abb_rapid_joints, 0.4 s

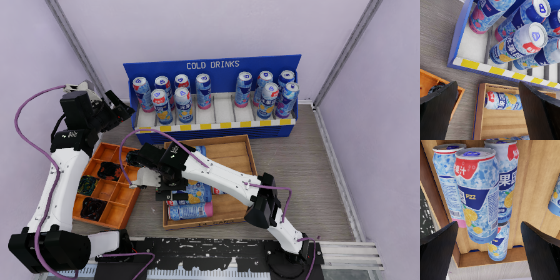R joints 67 127 133 -83 1 -30, 189 95 177, 9 21 -97, 99 11 11, 79. L joints 5 74 77 -28 6 -27, 398 310 318, 90 -2 -44, 20 -87 45, 79. Camera -95 -21 892, 56 2 -83, 1 -100 -2
T_ROB_R: MoveAbsJ [67.2,127.0,132.8,-82.5,0.9,-29.6], vmax, fine, tool0;
T_ROB_R: g_MoveTo 79.3;
T_ROB_L: MoveAbsJ [4.7,73.9,77.1,-28.3,5.7,-27.3], vmax, fine, tool0;
T_ROB_L: g_MoveTo 78.7;

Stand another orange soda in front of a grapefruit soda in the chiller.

T_ROB_R: MoveAbsJ [67.2,127.1,133.2,-86.5,0.7,-29.5], vmax, fine, tool0;
T_ROB_R: g_MoveTo 80.1;
T_ROB_L: g_MoveTo 79.9;
